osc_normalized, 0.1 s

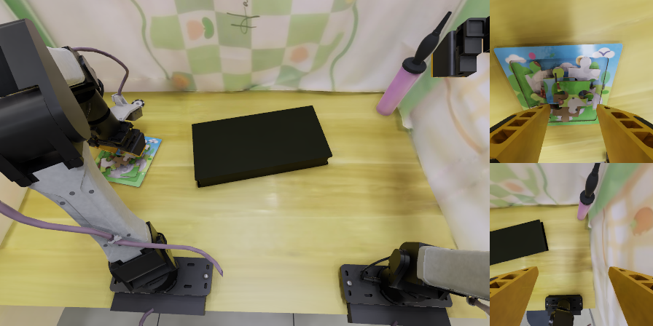R 269 -275 319, 46 -2 -89, -1 -100 1, 94. L 287 384 39, -3 -4 -100, -18 -98 4, 61. Camera -57 53 576, 51 3 -86, 4 -100 -1

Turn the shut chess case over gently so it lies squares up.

[0.011, 0.042, -0.070, 0.048, -0.006, 0.044, -1.00, -0.011, -0.048, 0.057, -0.064, -0.056, 0.020, -0.32]
